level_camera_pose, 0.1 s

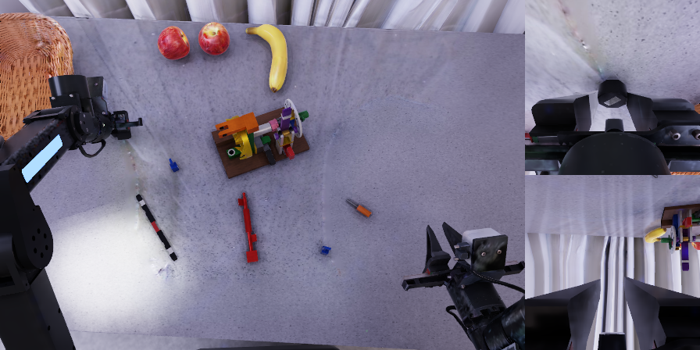R 279 576 109, -12 40 91, -99 0 -13, 24. L -339 746 382, -2 89 45, -100 2 -10, 36. Camera 766, 0 94 34, 100 0 0
R570644277488540591401500487024 L415687346498589545400502490036

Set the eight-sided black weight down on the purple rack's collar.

R570644277488540591401500487023 L424676344498589546400501494021
